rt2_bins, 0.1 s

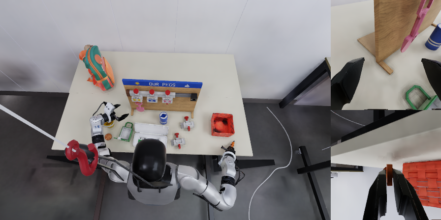R 198 -428 28, 69 -41 -60, 51 86 1, 7. L 376 220 105, 63 -70 -35, -72 -69 9, 81. Camera -107 -45 1069, 46 1 -89, 4 -100 1

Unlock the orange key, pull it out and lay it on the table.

0 128 128 128 128 128 128 255 128 128 128 128 128 128 0
